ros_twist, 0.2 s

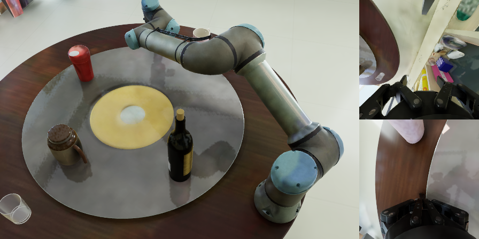R 365 -1161 21, -7 -31 -95, 23 92 -31, 0. L 368 226 428, 49 -1 -87, 0 100 -1, 88. Camera 359 103 980, -5 -63 -77, -100 8 0

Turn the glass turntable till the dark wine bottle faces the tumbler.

right_twist: {linear: {x: -0.056, y: 0.015, z: 0.001}, angular: {x: 0.02, y: 0.01, z: -0.13}}
right_gripper: {position: 0.000}
left_twist: {linear: {x: 0.000, y: 0.000, z: 0.000}, angular: {x: 0.00, y: 0.00, z: 0.00}}
left_gripper: {position: 0.088}
